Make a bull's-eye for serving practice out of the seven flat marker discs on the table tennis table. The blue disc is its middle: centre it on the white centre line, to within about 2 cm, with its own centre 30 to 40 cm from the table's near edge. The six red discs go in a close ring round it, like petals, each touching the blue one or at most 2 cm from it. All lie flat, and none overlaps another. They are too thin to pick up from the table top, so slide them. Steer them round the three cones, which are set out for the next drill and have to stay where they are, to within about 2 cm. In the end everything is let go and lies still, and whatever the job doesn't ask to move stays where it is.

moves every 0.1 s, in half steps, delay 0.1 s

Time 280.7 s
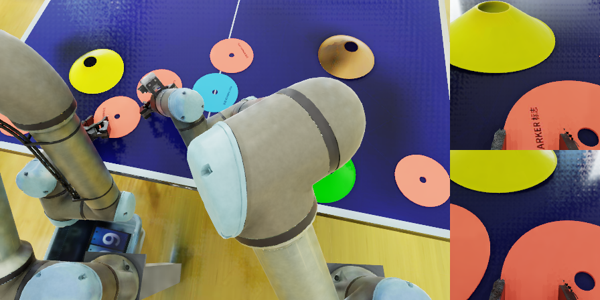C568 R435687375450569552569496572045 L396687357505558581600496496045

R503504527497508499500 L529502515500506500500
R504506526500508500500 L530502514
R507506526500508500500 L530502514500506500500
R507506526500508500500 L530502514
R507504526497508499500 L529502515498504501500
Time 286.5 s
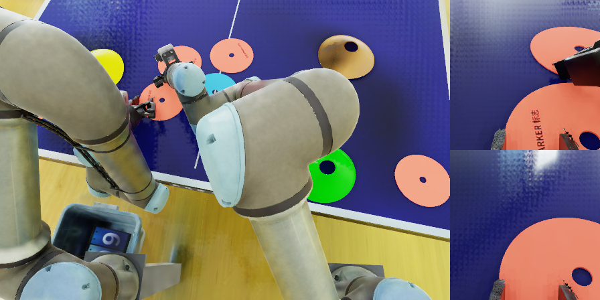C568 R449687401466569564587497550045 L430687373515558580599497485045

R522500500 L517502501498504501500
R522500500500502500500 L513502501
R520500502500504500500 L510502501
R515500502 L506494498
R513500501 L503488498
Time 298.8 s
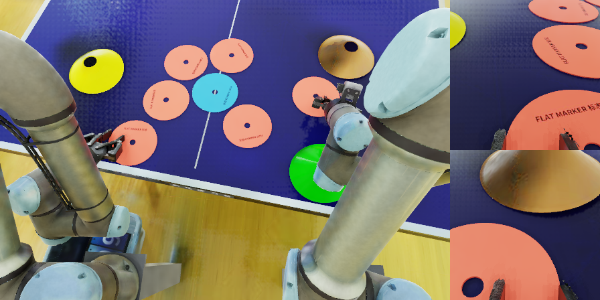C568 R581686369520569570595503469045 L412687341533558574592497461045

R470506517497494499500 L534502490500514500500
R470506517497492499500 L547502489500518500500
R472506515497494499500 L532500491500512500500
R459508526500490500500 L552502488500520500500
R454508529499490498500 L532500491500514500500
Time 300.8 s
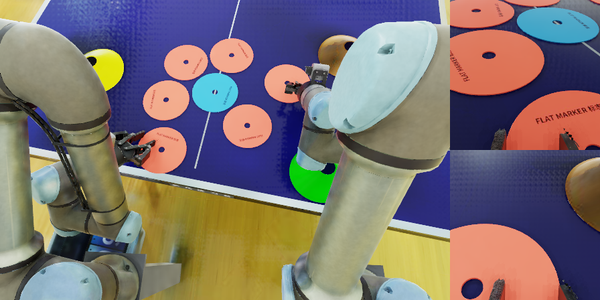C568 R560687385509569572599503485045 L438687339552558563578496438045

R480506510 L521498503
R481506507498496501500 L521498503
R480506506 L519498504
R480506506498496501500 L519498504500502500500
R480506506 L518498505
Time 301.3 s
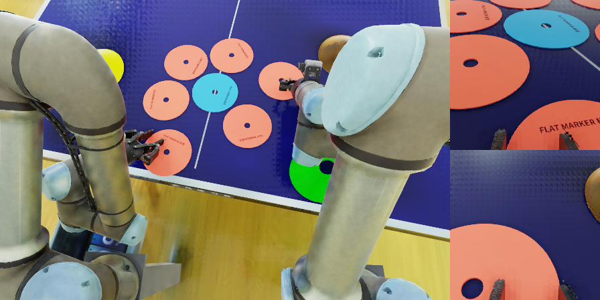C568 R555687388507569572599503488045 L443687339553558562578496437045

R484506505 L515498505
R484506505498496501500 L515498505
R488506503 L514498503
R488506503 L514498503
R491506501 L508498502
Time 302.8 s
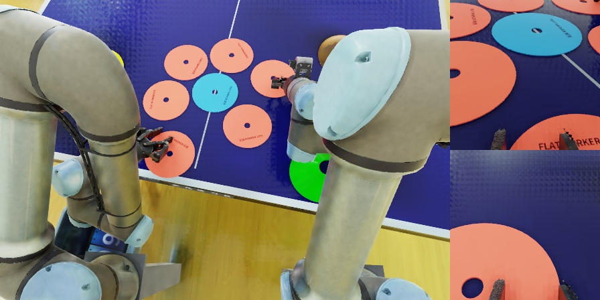C568 R549687390504569572600503492045 L450687341553558561577496436045

R493506500 L507498503
R494506499 L506498501502498499500
R493506500498498501500 L504498502
R493506500 L504498502
R493506500 L504498502
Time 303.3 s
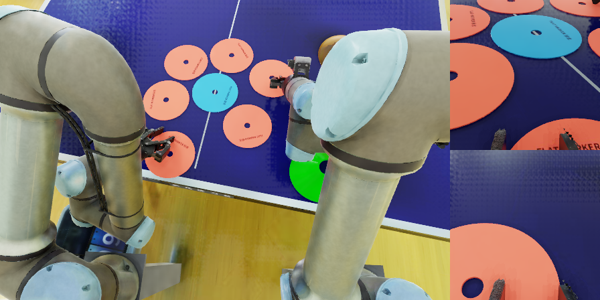C568 R548687391504569572600503492045 L451687342553558562578496437045

R496506498 L506498501
R496506498 L504498502
R498506497
R498506497
R499506498
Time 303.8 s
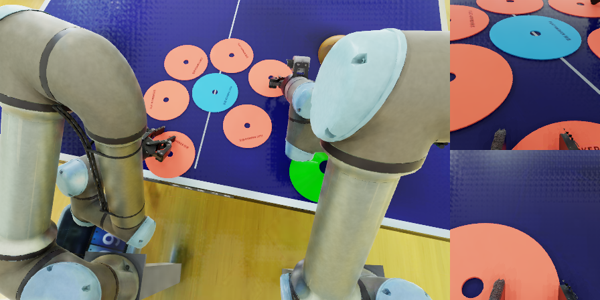C568 R547687391503569572600503493045 L452687342553558562578496437045

R499506498 L500500500
R499506498
R498506497
R498506497
R498506497
R498506497
R498506497
R498506497
R498500497 L500492500
R498492497 L500486500
R499488506500496500500 L499478491501504502500
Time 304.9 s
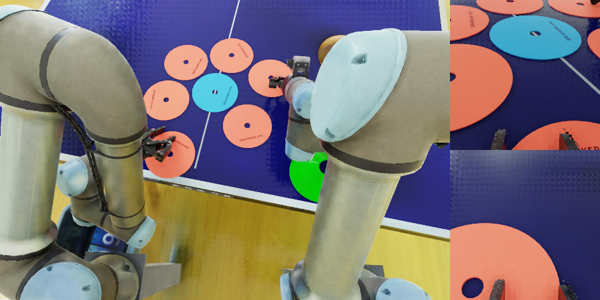C568 R547686391503569572600503493045 L452687342553558562578496437045

R498484515500492500500 L497478481501510502500
R497488544500482500500 L493478448504528502500
R494490565500474500500 L488482422504542502500
R495500574502472499500 L484490396507556503500
R493510564500474500500 L484494389508560502500
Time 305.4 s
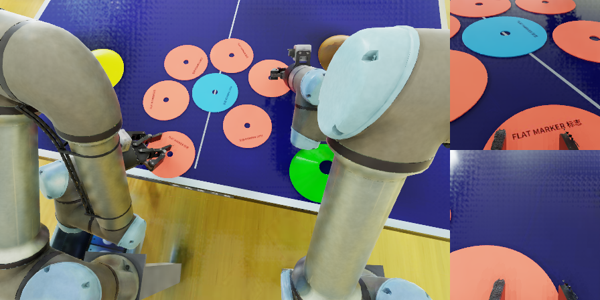C568 R546683399494569572600503505045 L450683331563558551564499423045

R496516543500482500500 L486504400507552500500
R497518525500488500500 L488510418507542500500
R500518507 L492516450503526501500
R500514504 L494518468503516501500
R500508500 L500514488500506500500
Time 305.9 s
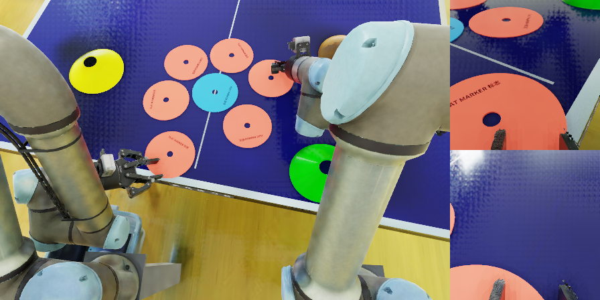C568 R545686407486569571599503516045 L448685312577557529534503406045

R500506500 L500512496
R500506500
R500504500
R499504498
R501506497
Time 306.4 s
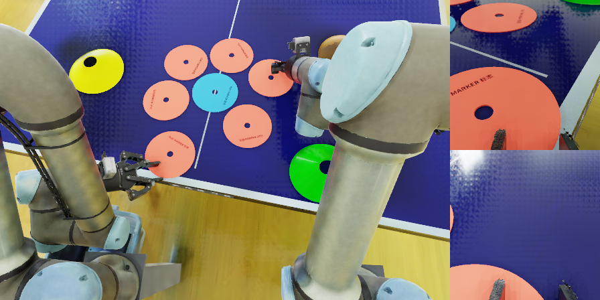C568 R545687407486569571599503516045 L448687311577557528532503405045

R501504497
R501504497
R501504497
R501504497
R498504494 L502500503
R497502492 L505500504
R493502485 L509498506
R488502481 L510498508
R486502478 L513498509500502500500
R487502480498498501500 L514498510
R485502481 L514498510
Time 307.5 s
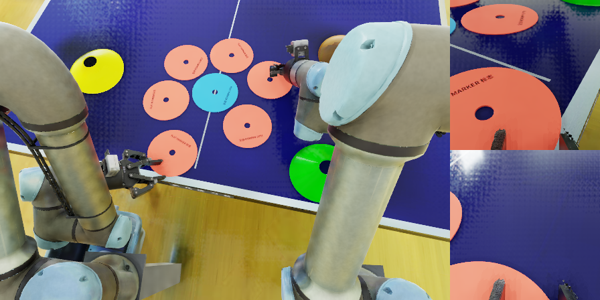C568 R544687404486569571599503516045 L450687313577557528532503405045

R484502482500496500500 L514500510
R482502483 L513498509
R482502483499496498500 L513498509502502499500
R480502484 L513500509
R480502487500496500500 L513500509
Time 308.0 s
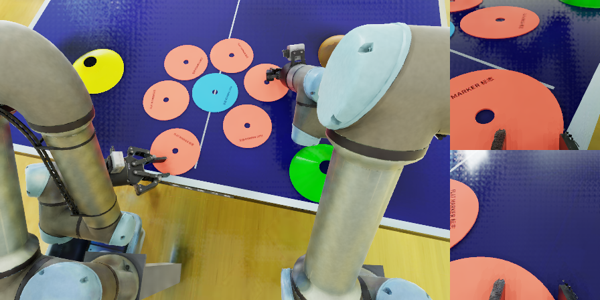C568 R540687400485569571598503519045 L452687315578557527531503405045

R482502490 L514500508
R486502492 L513500509
R492502495 L513500509
R498502497 L513500509500502500500
L513500509
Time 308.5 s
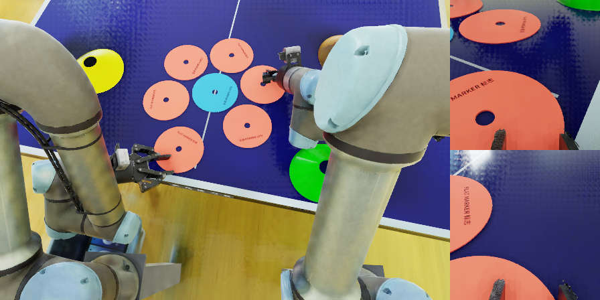C568 R538687399484569571598503520045 L455687317578556527531503405045

L514500510
L513500509
L514500510
L513500509
L514500510
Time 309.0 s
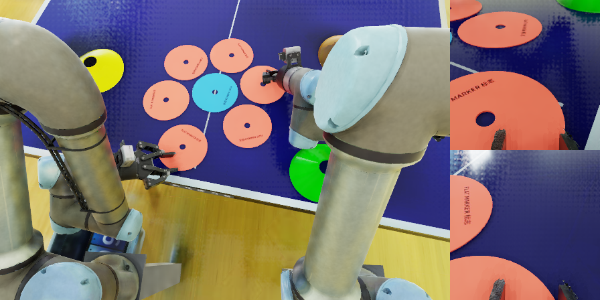C568 R538687399484569571598503520045 L458687319578556526530503405045

L513500509501502502500
L513500509
L511500510
L512500511
L512500511
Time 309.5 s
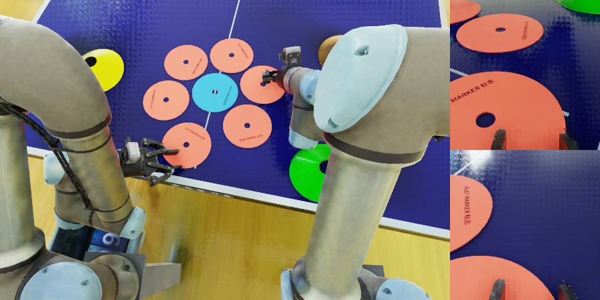C568 R538687399484569571598503520045 L461687321578557526529504404045

L512500511
L511500510
L512500511
L508500509
L507500507
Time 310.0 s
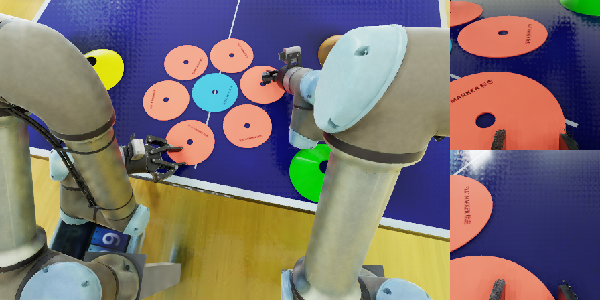C568 R538687399484569571598503520045 L464687323578557526529504404045

L503500505
hold
hold
hold
hold
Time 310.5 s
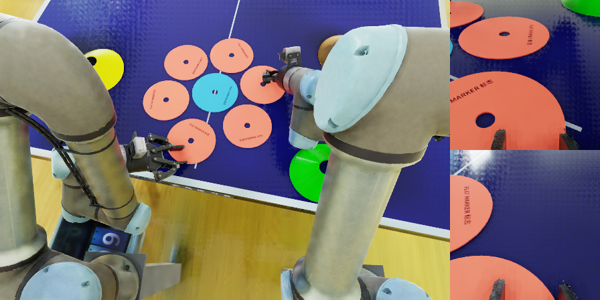C568 R538687399484569571598503520045 L465687324578557526529503404045

R500494500 L502498503
R500488500 L503498505
R503478498498502501500 L505498508
R510472496500506500500 L506498510
R530454488500518500540 L509498514
R546442480499528498540 L509500514
R570420468497538499540 L510500512500498500500
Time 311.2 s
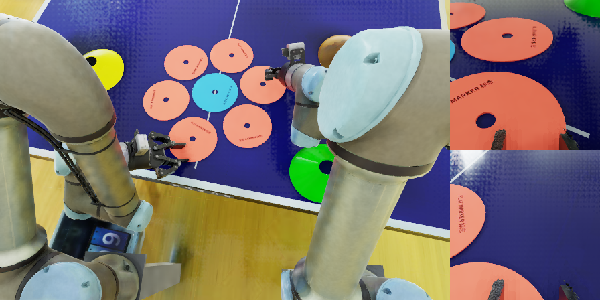C568 R541681397489569571599503513053 L466687326578557526529503404045

R587412461497542499528 L510500512
R594408457500540500515 L510500512
R590414459500534500500 L508500512
R576430466500522500500 L506500510
R564440471500514500500 L505500508
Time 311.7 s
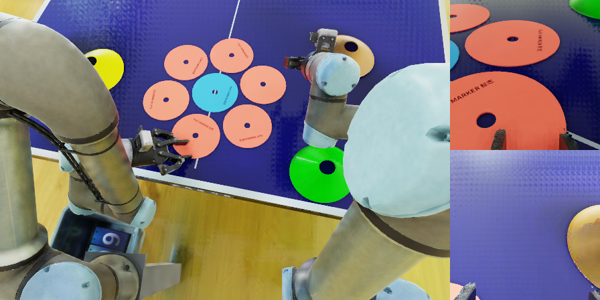C568 R560662388509571570599503484087 L468687328578557526530503405045

R542462480 L503492505
R527472487 L501486502
R514488496 L496474505498496501500
R506492498 L493470507498492504500
L475450523496478509540
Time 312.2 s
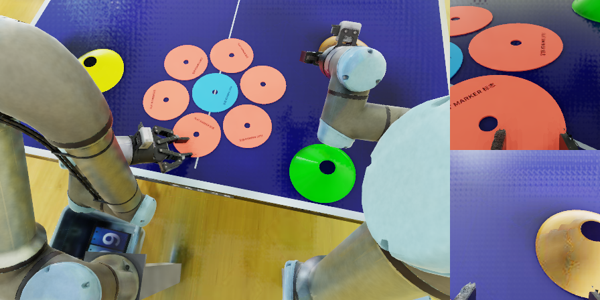C568 R568655385512571570598503480087 L468685330577558527531503405045

L458438534494466516540
L431418556490452521540
L417410567486446523529
L408408575487450520516
L410412574487458517500
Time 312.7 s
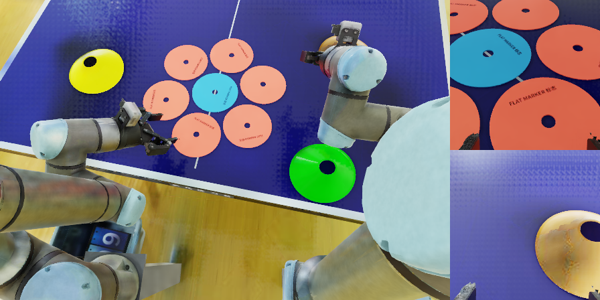C568 R568655385512571570598503480087 L455669340556570543559502419085

L422426564490472511500
L434436553494480506500
L456458535498492501500
L470470524
L486486509
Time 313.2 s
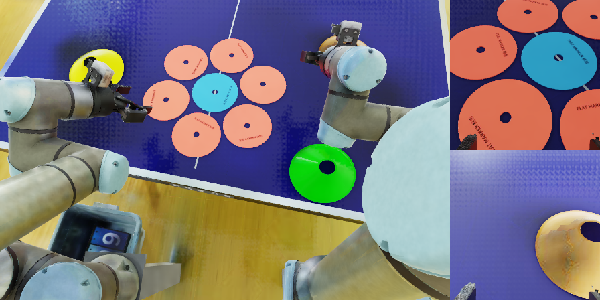C568 R568654385512571570598503480087 L439655353543577548573502432087

L495492503
hold
hold
hold
hold
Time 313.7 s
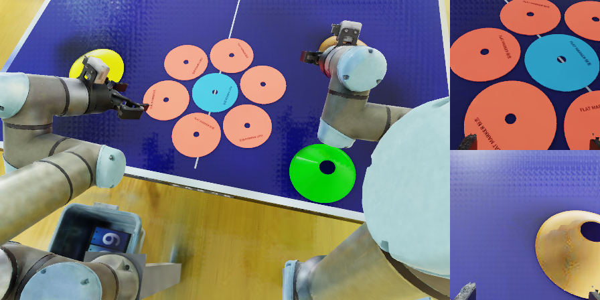C568 R568654385512571570598503480087 L438654354543577548573502431087

hold
hold
hold
hold
hold
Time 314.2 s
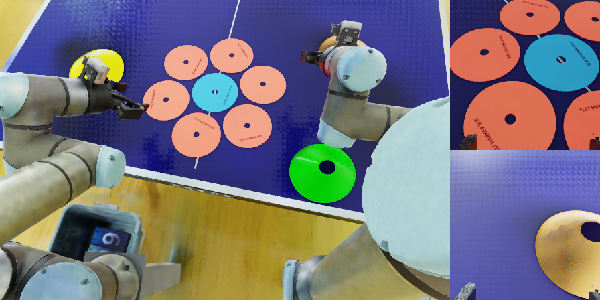C568 R568654385512571570598503480087 L438654354543576548573502431087

hold
hold
hold
hold
hold
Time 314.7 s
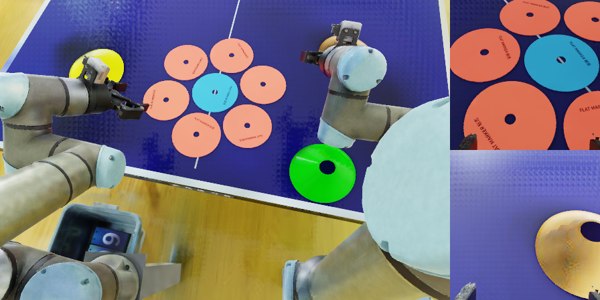C568 R568654385512571570598503480087 L438654354543576548573502431087

done
